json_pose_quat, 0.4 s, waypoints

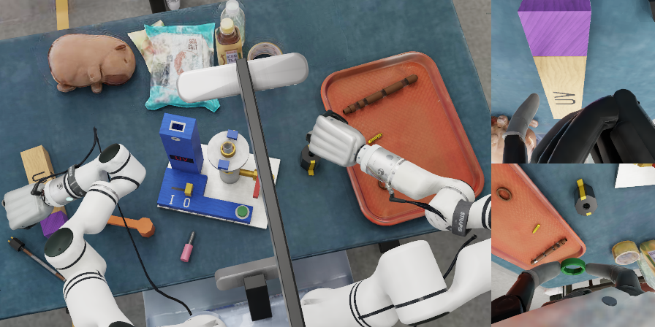R 364 -237 209, 43 -21 -88, 48 88 2, 29, tips 2 95 125, -13 121 151, -14 79 83, -30 81 74, -49 81 77. L 405 428 87, 51 7 -85, -14 99 0, 75, tips 9 78 137, 25 143 148, 27 71 84, 38 79 72, 51 86 60. Camera -53 46 1417, 31 -7 -95, -22 -98 0
{"right": {"position": [0.364, -0.237, 0.209], "rotation": [0.244, 0.242, 0.938, -0.050], "gripper": 0.029, "thumb": [0.002, 0.095, 0.125], "index": [-0.013, 0.121, 0.151], "middle": [-0.014, 0.079, 0.083], "ring": [-0.030, 0.081, 0.074], "little": [-0.049, 0.081, 0.077]}, "left": {"position": [0.405, 0.428, 0.087], "rotation": [0.269, -0.070, 0.960, 0.018], "gripper": 0.075, "thumb": [0.009, 0.078, 0.137], "index": [0.025, 0.143, 0.148], "middle": [0.027, 0.071, 0.084], "ring": [0.038, 0.079, 0.072], "little": [0.051, 0.086, 0.060]}}

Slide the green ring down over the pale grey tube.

{"right": {"position": [0.387, -0.086, 0.258], "rotation": [0.258, 0.096, 0.961, -0.018], "gripper": 0.000}, "left": {"gripper": 0.082}}
